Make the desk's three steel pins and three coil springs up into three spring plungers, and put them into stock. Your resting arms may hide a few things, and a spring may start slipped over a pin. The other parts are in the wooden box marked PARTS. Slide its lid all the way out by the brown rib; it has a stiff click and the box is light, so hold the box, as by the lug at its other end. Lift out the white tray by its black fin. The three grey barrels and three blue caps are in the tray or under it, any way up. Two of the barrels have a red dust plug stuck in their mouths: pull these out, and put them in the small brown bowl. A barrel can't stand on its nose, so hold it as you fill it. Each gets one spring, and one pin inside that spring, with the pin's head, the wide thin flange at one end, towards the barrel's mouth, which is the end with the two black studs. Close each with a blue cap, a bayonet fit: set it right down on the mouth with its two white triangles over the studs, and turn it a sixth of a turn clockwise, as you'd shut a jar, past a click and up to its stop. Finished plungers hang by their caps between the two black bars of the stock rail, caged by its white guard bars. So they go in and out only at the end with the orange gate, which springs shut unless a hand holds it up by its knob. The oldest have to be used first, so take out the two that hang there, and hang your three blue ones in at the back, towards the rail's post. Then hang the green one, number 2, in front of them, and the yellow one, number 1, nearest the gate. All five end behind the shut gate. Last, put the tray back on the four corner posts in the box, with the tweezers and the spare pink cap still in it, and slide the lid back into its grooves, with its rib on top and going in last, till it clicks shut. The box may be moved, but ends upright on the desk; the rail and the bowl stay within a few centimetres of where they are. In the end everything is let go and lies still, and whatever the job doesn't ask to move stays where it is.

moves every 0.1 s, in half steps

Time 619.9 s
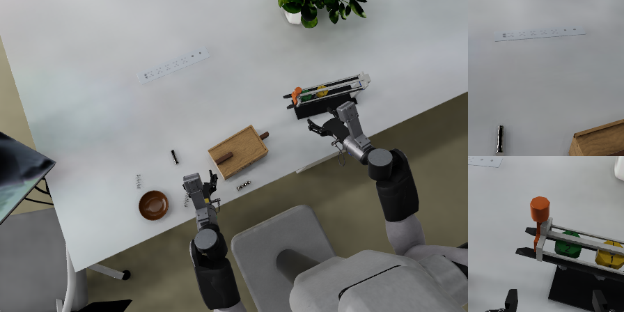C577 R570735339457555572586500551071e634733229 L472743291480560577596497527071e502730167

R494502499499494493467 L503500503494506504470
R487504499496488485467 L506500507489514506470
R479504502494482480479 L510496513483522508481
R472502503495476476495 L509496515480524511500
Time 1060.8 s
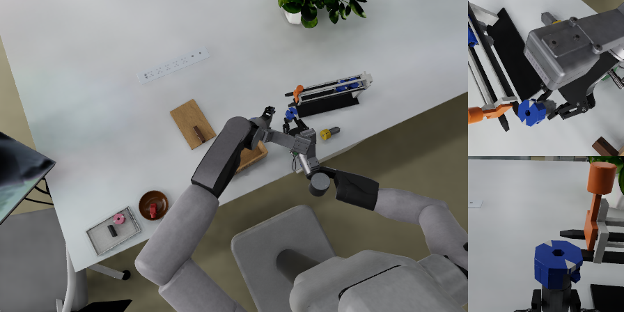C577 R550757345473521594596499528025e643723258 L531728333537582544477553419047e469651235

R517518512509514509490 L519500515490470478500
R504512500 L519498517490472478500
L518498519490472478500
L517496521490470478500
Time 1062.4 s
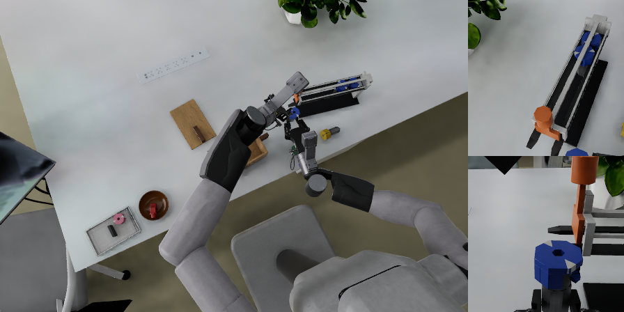C577 R552759346476518595597500524025e640725257 L542727347546572552567510427047e474672240

L511496514492482483500
L512498512492482483500
L510498507496490489500
L505498502
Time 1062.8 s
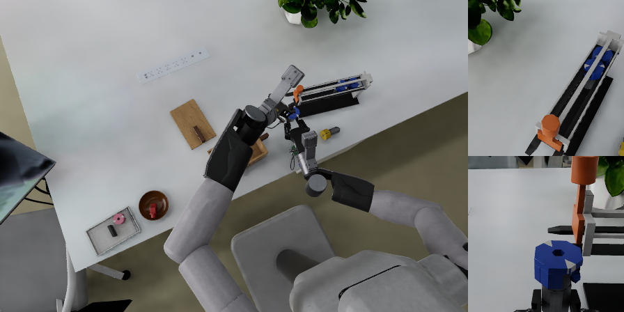C577 R552759346476518595597500524025e640725257 L543727348547570553574501433047e477675241

hold
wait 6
L519504517
L537508534
L548510539
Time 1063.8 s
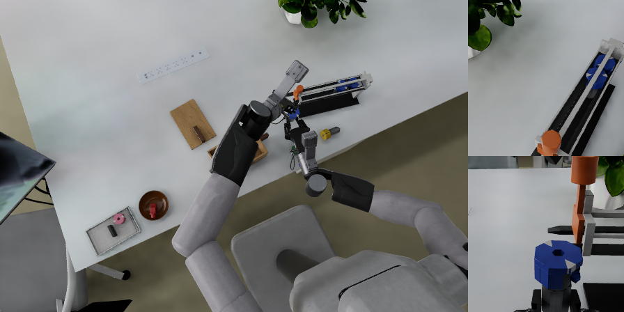C577 R552759346476518595597500524025e640725257 L547727352548570554575500434047e480676244

L540510538
L532508532
L525504527
L517502516
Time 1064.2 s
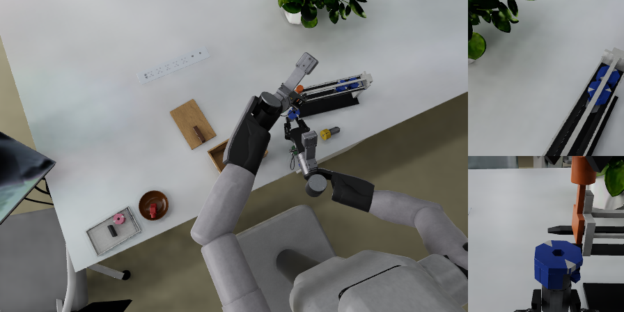C577 R552759346476518595597500524025e640725257 L555729359548570553575500433047e491675249

L512506512
L509512510
L509512509
L506514505
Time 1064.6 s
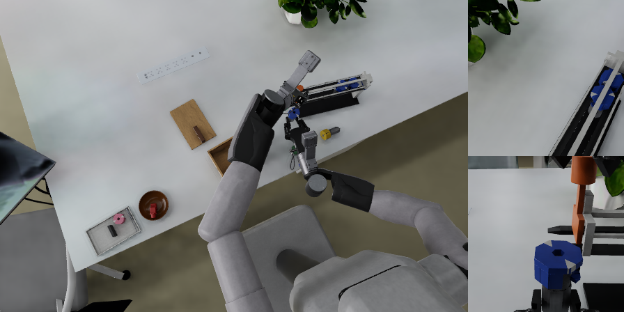C577 R552759346476518595597500524025e640725257 L556731361548570554575500433047e495675251

L506514505
L506514505
L506514505
L505510502
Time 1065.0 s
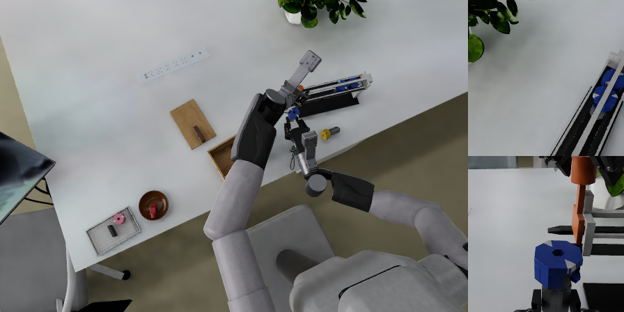C577 R552759346476518595597500524025e640725257 L558733363548570554575500433047e498676251

L503506499
hold
L500502500499502502463
L500502500499502502463
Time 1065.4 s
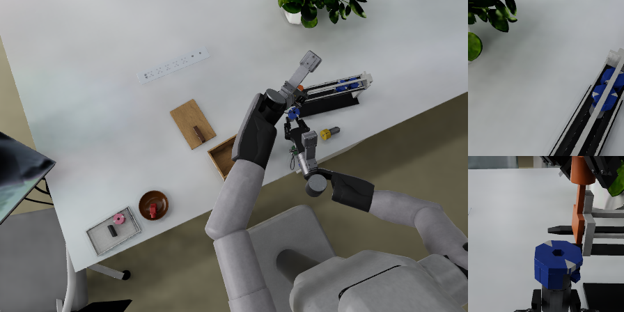C577 R552759346476518595597500524025e640725257 L558734363548570553574500433034e499676252

L500500500500502500476
L500498500500502500487
L500498500500500500487
L500498500499500502487
